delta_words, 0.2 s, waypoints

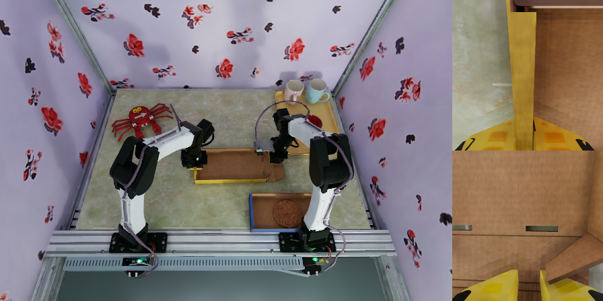R 204 919 509, -20 98 -4, -4 4 100, 16. L -114 920 466, -3 100 -2, 100 3 3, 8. Camera 949, 1 86 51, 100 -1 0

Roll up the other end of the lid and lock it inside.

R left 4 up 29 near 4 tipaway 2 cw 1 close 8 L right 1 down 6 tipaway 1 ccw 1 tipleft 2 close 8
